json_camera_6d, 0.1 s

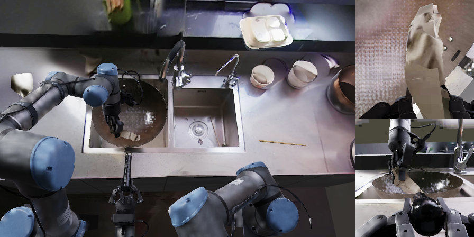R -212 259 1104, -3 -94 35, 100 0 8, 36. L -281 65 1187, -4 82 57, 64 46 -61, 34. Camera 1396, 8 -36 -93
{"right": {"position": [-0.212, 0.259, 1.104], "rotation": [0.078, -0.353, -0.932, 0.996, -0.001, 0.084], "gripper": 0.036}, "left": {"position": [-0.281, 0.065, 1.187], "rotation": [0.765, -0.344, 0.544, 0.643, 0.462, -0.612], "gripper": 0.034}}

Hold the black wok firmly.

{"right": {"position": [-0.212, 0.259, 1.104], "rotation": [0.079, -0.353, -0.932, 0.996, -0.001, 0.085], "gripper": 0.000}, "left": {"position": [-0.290, 0.065, 1.175], "rotation": [0.660, -0.273, 0.700, 0.730, 0.455, -0.510], "gripper": 0.000}}
